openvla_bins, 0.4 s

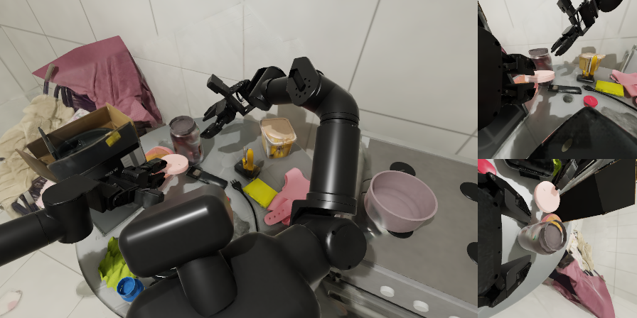R -149 -114 994, -76 43 49, 2 -73 68, 82. L -256 38 868, 33 -21 92, -21 94 29, 19. Camera 808, -1 -68 -73

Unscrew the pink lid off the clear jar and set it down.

128 128 128 128 128 128 255 128 141 142 121 129 133 0
